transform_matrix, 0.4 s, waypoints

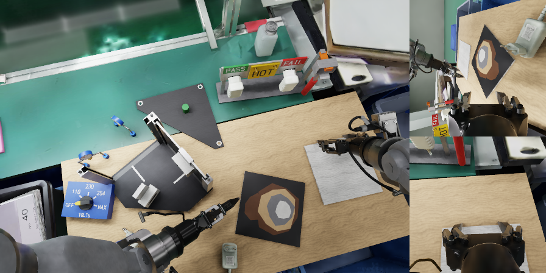R 667 -202 9, 39 17 -91, 42 -91 1, 80. L 408 59 67, 63 -63 -45, -32 32 -89, 56. Camera 363 114 768, 28 7 -96, 23 -97 0
right matrix: 0.818 0.424 0.389 0.667 0.388 -0.905 0.171 -0.202 0.425 0.011 -0.905 0.009; gripper: 0.080
left matrix: -0.708 -0.322 0.629 0.408 -0.707 0.318 -0.632 0.059 0.003 -0.892 -0.453 0.067; gripper: 0.056

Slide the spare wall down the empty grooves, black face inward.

right matrix: 0.824 0.423 0.377 0.610 0.388 -0.906 0.169 -0.229 0.413 0.007 -0.911 0.007
left matrix: -0.708 -0.324 0.628 0.408 -0.706 0.318 -0.632 0.059 0.005 -0.891 -0.454 0.067
